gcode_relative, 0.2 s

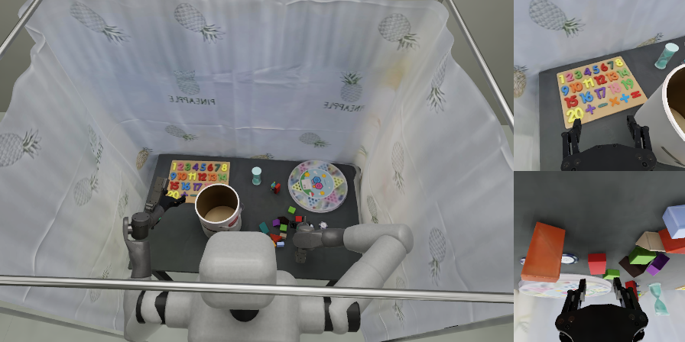R 434 -201 52, 58 0 -82, 0 100 0, 44. L 471 329 211, 79 -20 -58, -25 -97 -1, 72. Camera -121 -33 1366, 53 2 -85, 4 -100 0

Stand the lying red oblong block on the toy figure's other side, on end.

T1 G91 G1 X0.6 Y-1.0 Z-0.5 A0.0 B0.0 C0.0 S44.6
